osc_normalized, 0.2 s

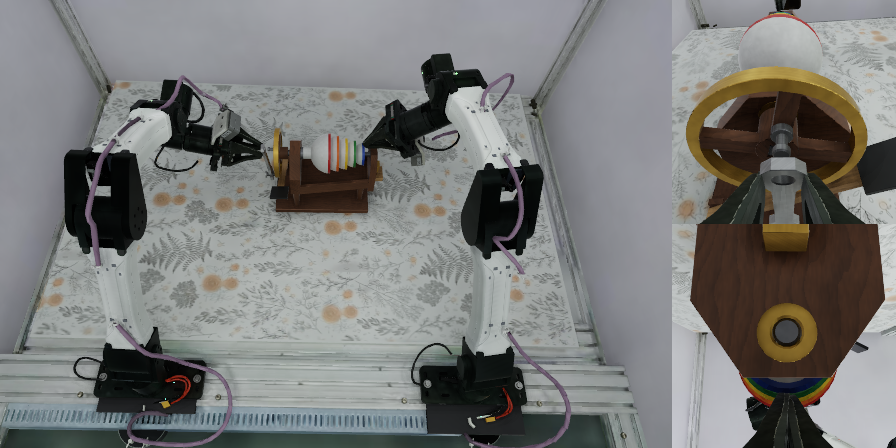R 442 -100 185, 0 79 -61, -100 -1 -2, 0. L 432 129 164, 4 -95 -30, -100 -2 -6, 20. Camera -188 -18 956, 49 -2 -87, 1 -100 3

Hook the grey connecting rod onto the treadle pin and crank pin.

[0.002, 0.000, 0.000, 0.000, 0.000, 0.000, 1.00, 0.003, -0.001, -0.006, 0.011, -0.007, -0.001, 0.85]
